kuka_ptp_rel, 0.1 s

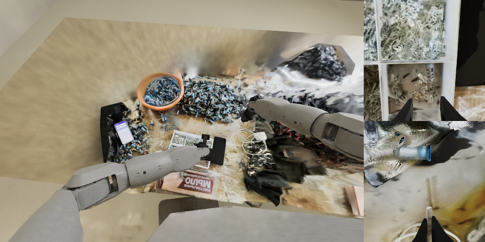R joints -50 -44 89 54 -90 -49 -7, 593 -405 61, 4 -1 -100, 12 -99 1, 4. L joints 35 23 -87 -88 102 27 -51, 383 -102 85, 16 -24 -96, -33 -93 18, 26. Torso joints -103. Base. Head -6 62. Camera 166 52 931, 47 -5 -88, -11 -99 0

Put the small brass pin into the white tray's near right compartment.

R: PTP_REL {A1 0.25, A2 -1.78, A3 -1.49, A4 3.76, A5 -2.76, A6 -0.33, A7 -3.78}
R: GRIP(0.3)
L: PTP_REL {A1 0.27, A2 1.30, A3 0.53, A4 -0.44, A5 0.29, A6 -0.11, A7 -0.19}
L: GRIP(25.9)
